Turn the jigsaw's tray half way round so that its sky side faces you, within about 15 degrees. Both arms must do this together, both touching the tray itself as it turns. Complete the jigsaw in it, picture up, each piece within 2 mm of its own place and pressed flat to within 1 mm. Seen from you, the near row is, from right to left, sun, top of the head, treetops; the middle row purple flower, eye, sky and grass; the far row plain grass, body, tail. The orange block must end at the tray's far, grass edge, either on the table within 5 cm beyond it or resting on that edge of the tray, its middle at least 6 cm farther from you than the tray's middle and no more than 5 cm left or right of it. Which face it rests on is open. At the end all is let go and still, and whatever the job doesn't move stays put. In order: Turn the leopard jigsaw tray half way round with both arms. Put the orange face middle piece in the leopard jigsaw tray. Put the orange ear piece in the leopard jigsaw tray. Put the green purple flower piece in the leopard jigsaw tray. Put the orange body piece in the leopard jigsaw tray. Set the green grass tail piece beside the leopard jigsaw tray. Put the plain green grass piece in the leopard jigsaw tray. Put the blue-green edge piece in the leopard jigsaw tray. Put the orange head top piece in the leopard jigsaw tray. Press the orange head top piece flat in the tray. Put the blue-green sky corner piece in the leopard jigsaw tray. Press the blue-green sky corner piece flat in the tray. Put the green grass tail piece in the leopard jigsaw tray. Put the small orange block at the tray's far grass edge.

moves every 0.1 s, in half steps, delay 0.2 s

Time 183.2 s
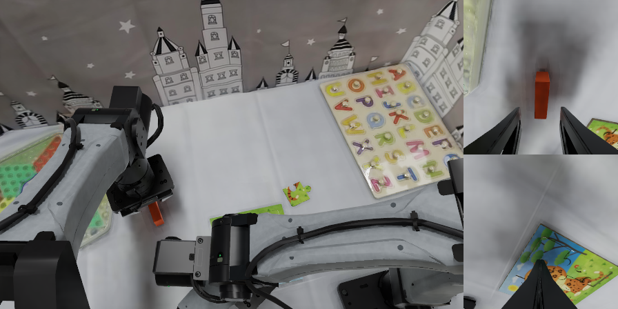C564 R502662272503600500436502577000 L461659306500600498590501545041

R505522487501568504500
R500526492501544506500
R493518496502526509500
R491512496502514509500
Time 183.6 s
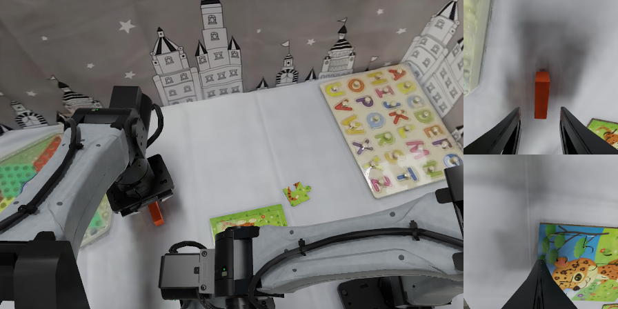C564 R504665269505600500472501596000 L461659306500600498590501545041

R491506496501508506500
R492506498501504506500
R494506499501504504500
R494506499501504504500
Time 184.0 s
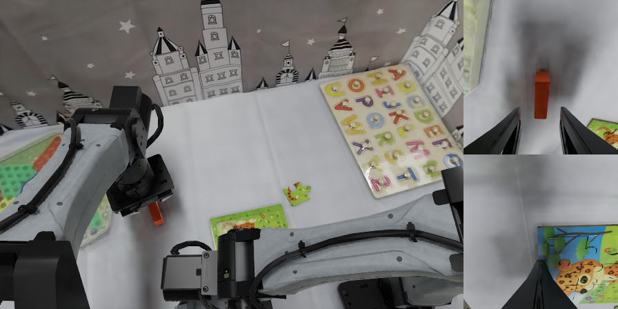C564 R504666269503600500479501598000 L461659306500600498590501545041

R496504499
hold
hold
hold
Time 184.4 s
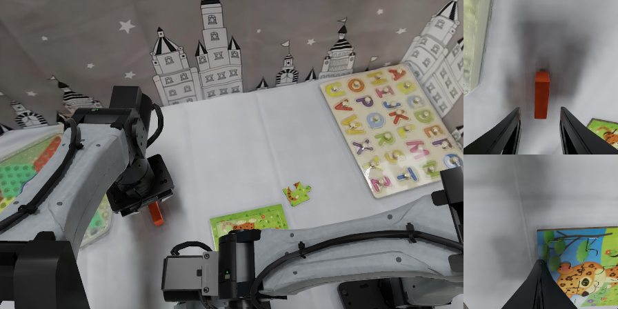C564 R503666269502600500481501598000 L461659306500600498590501545041

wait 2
R502504500
R502510498
R502510498
R500510500
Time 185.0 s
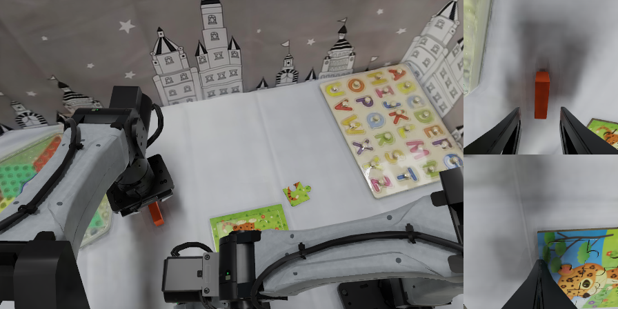C564 R503667268501600500481501598000 L461659306500600498590501545041

R498508502
R498506502
R500506502
R500506502
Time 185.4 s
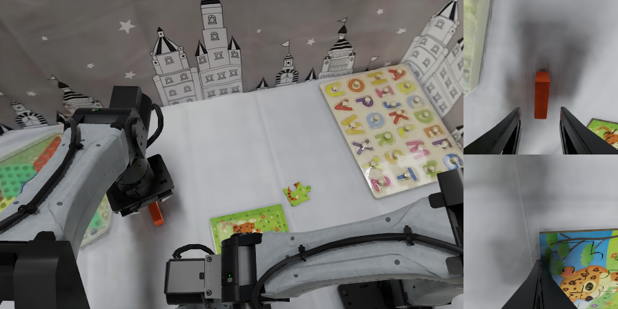C564 R504668268501600500481500598000 L461659306500600498590501545041

R502506502
R502504502
hold
hold
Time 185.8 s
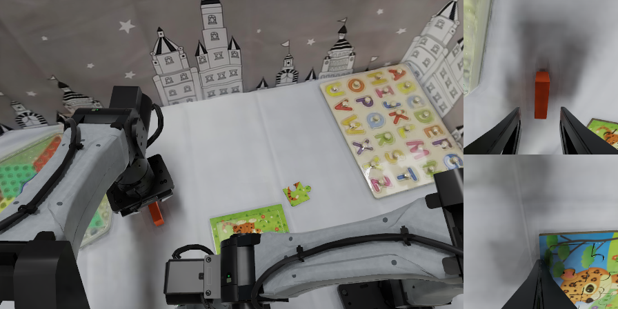C564 R503668268501600500481500598000 L461659306500600498590501545041

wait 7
R500502500
hold
hold
hold
hold
R500500500500500500514
R500500500500500500508
R500500500500500500505
hold
hold
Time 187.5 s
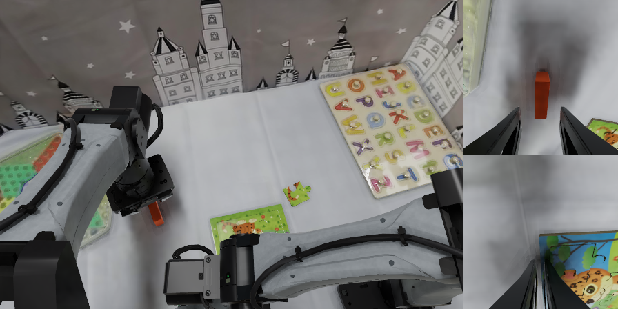C564 R504669268501600500481501598009 L461659306500600498590501545041

hold
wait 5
R500500500500500500494
R500500500500500500494
hold
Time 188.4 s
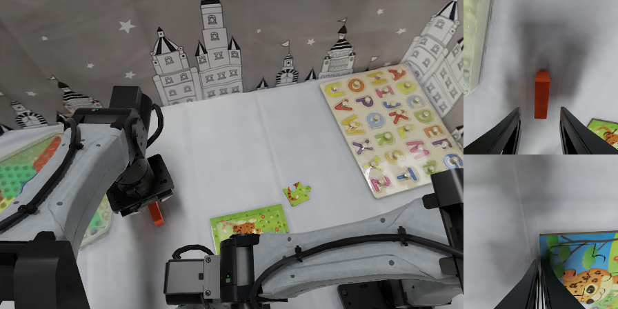C564 R504669268501600500481501598003 L461659306500600498590501545041

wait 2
R500500500500500500514
R500500500500500500509
R500500500500500500506
hold
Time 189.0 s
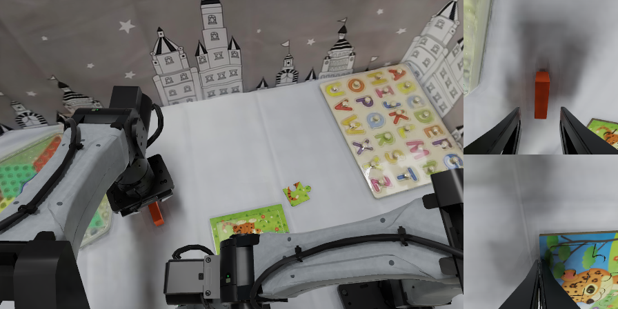C564 R504669268501600500481501598007 L461659306500600498590501545041

hold
hold
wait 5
R500500500500500500492
R500500500500500500492
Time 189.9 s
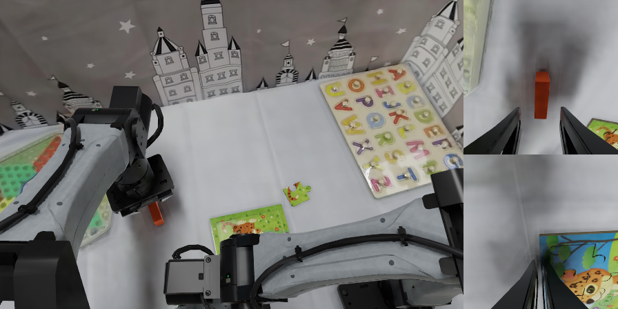C564 R504669268501600500481501598009 L461659306500600498590501545041

hold
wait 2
R500500500500500500514
R500500500500500500510
R500500500500500500507
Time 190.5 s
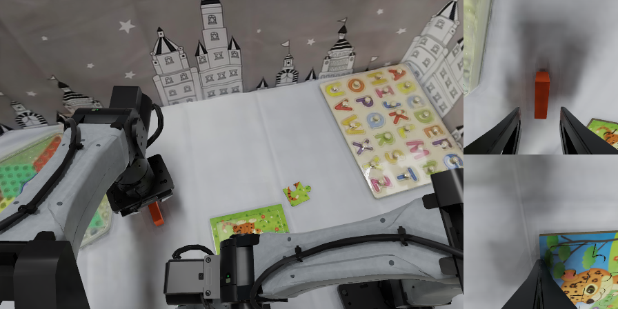C564 R504669268501600500481501598001 L461659306500600498590501545041

hold
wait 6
R500500500500500500495
R500500500500500502495
hold
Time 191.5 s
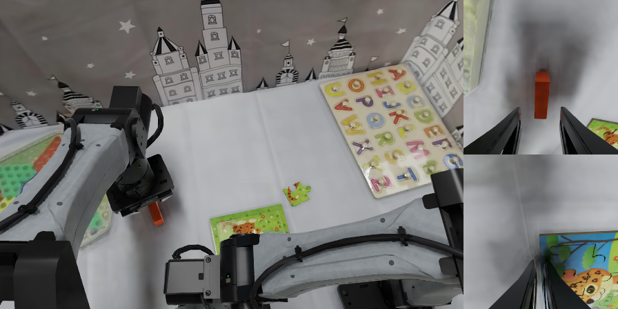C564 R504669268501600500481501598009 L461659306500600498590501545041

hold
hold
hold
R498498502500500500512
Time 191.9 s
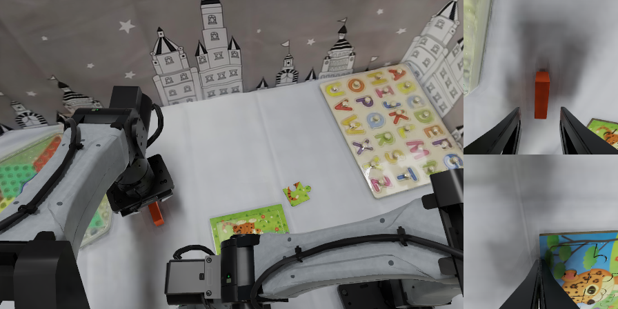C564 R504669268501600500481501598002 L461659306500600498590501545041

R498498502500500500512
R498498502502500500507
hold
hold
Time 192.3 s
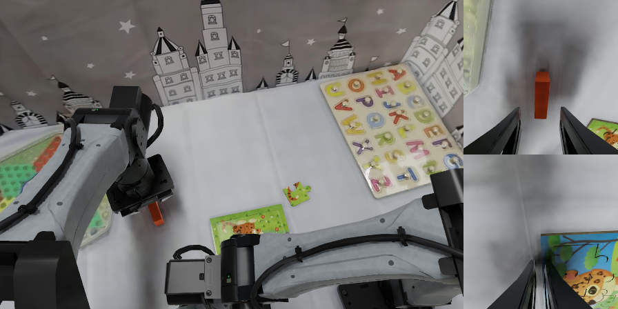C564 R504669268501600499481501598012 L461659306500600498590501545041

R498498502
hold
hold
hold
hold
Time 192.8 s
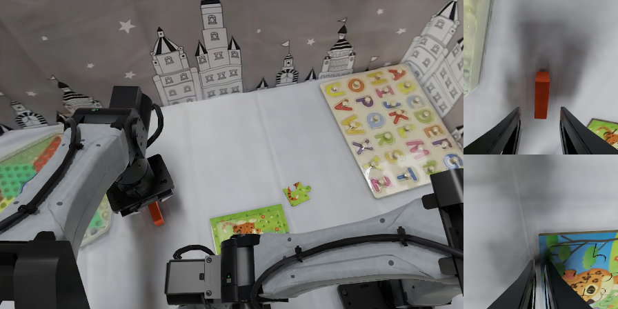C564 R504669268501600500481500598012 L461659306500600498590501545041

hold
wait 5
R498498500500498502495
hold
R500496500
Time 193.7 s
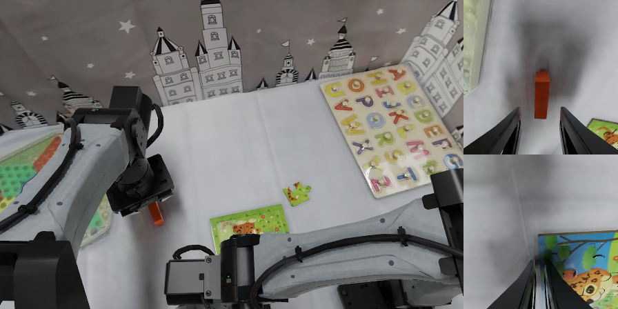C564 R504669268501600500481500598011 L461659306500600498590501545041

R500492500
R500482500
R500474500
R500476500
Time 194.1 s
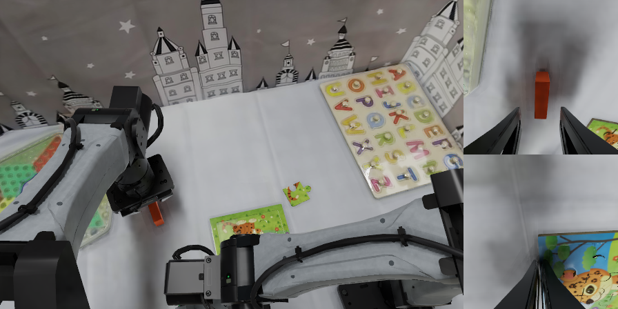C564 R504669268501600500481500598006 L461659306500600498590501545041

R502480500
R504488499
R504492499
R502492500
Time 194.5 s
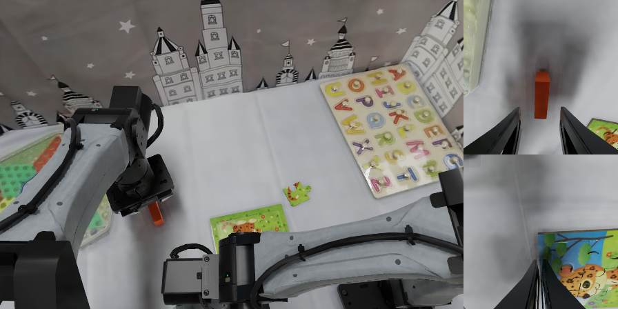C564 R503667268501600500481500598006 L461659306500600498590501545041

R502492500
R502492500
R502494500
hold
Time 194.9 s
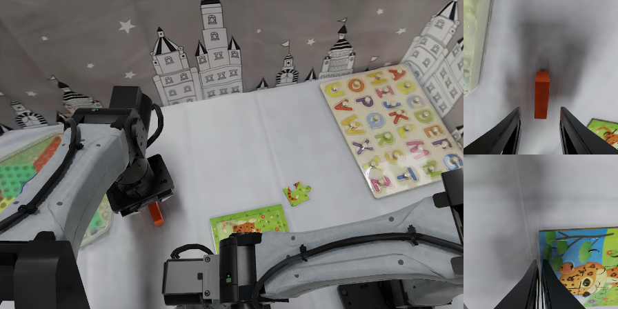C564 R503666268501600500481500598006 L461659306500600498590501545041

hold
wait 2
R500486500
R500470500
R500470502500506500500
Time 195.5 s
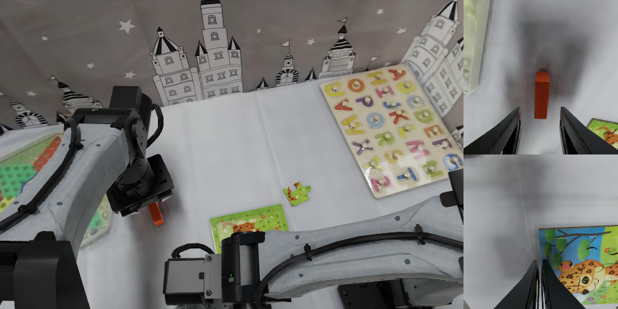C564 R504665268501600500481500598006 L461659306500600498590501545041

R499478504500510500500
R506494510498534498500
R509500514498558498500
R510500519498584498500
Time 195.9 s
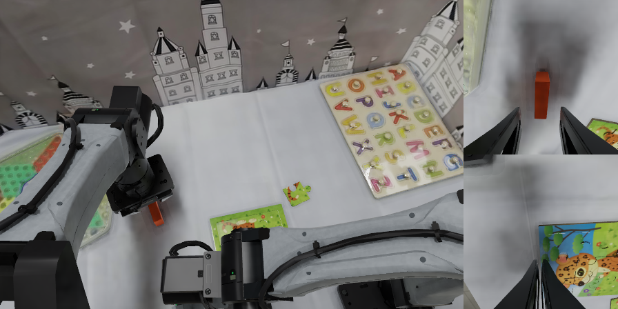C564 R503662268500600500482500598006 L461659306500600498590501545041

R511500525500602498500
R515502526500612498500
R519504527498618498500
R521506527498620498494
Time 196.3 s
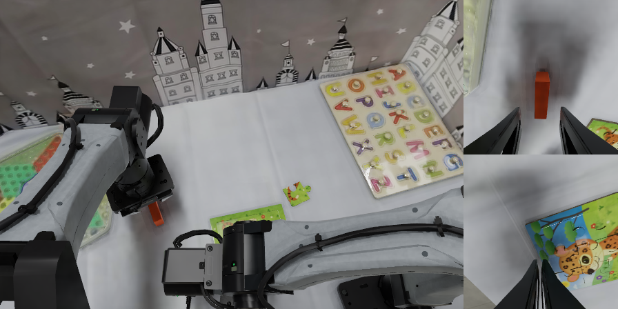C564 R504661270500600500517500598006 L461659306500600498590501545041

R523508526498622498494
R523510524498620498500
R521510523498620498500
R520518521498608498500
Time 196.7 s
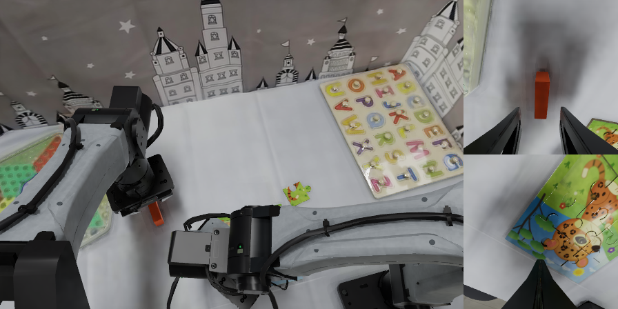C564 R505661274500600501566500575000 L461659306500600498590501544041

R517528518498594498500
R512536511498566498500
R507540508498544500500
R503532507498526500500
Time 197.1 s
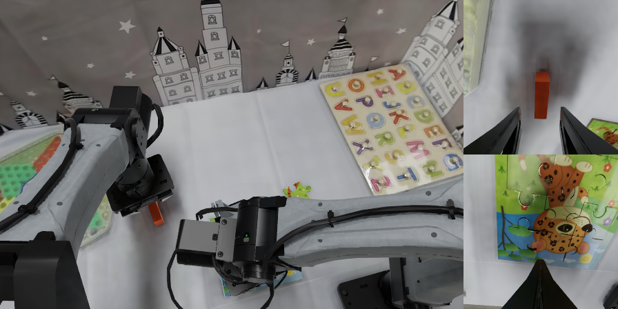C564 R508662277501600500593499536000 L461659306500600498590501544041

R503526505498516498500
R503522505498512498500
R505520503499510496500
R507520504499508496500
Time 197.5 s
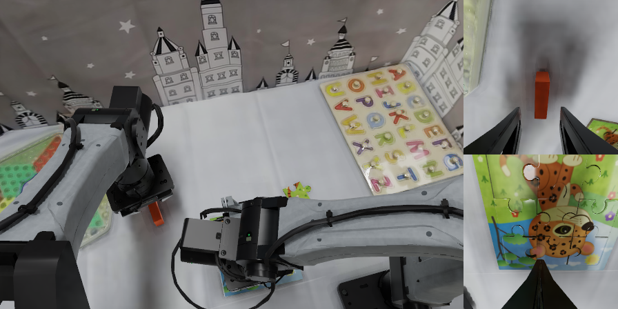C564 R508664277499600500597501525000 L461659306500600498590501544041

R510520502499508494500
R510518502499506496500
R506510501
R502504502
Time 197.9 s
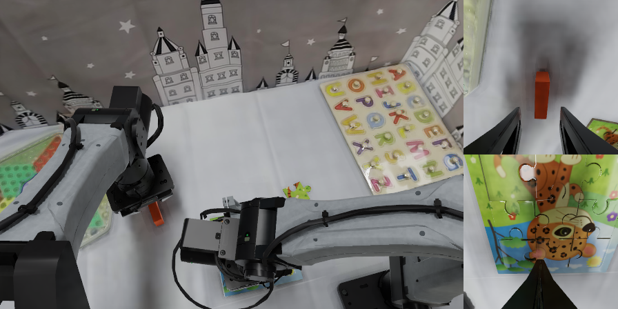C564 R508666278500600500597500522000 L461659306500600498590501544041

hold
hold
hold
hold
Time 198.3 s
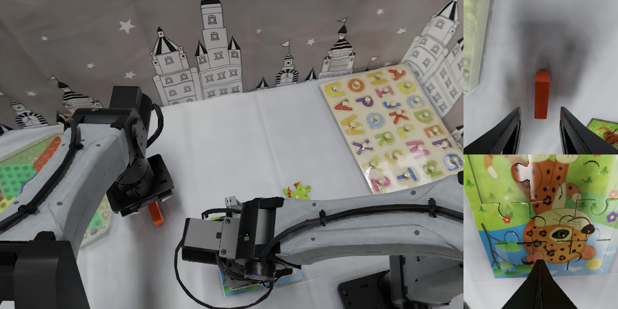C564 R508666278501600500598500521000 L461659306500600498590501544041

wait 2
R500496500
R500492500
R500482500
R500474500
R500474500
R494476501
R494478501
